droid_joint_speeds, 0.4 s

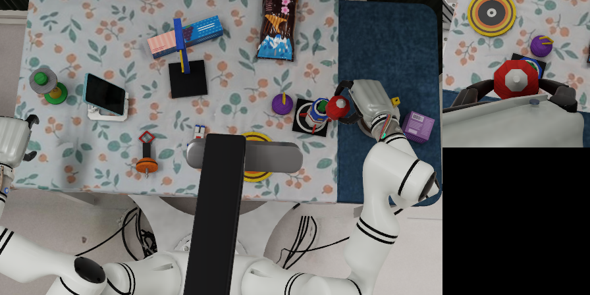R joints 86 -59 -58 -103 -56 68 48, 438 -288 182, -8 50 -86, 99 16 0, 51, tips -3 67 131, -2 138 138, -12 91 82, -30 90 78, -49 95 76. L joints -37 -45 39 -108 74 89 1, 324 443 185, 23 -29 -93, 96 -6 26, 65, tips 16 55 135, 17 138 143, 22 87 83, 39 88 76, 57 95 71. Camera 70 -19 1449, 20 1 -98, 5 -100 0

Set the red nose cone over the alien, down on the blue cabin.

[0.06, -0.15, 0.10, 0.08, 0.16, -0.08, -0.03, 0.98, 0.000, 0.000, 0.000, 0.000, 0.000, 0.000, 0.000, 0.000, 0.000, 0.000, 0.000, 0.000, 0.000, 0.000, 0.000, 0.00, 0.00, 0.00, 0.00, 0.00, 0.00, 0.00, 0.35, 0.000, 0.000, 0.000, 0.000, 0.000, 0.000, 0.000, 0.000, 0.000, 0.000, 0.000, 0.000, 0.000, 0.000, 0.000]
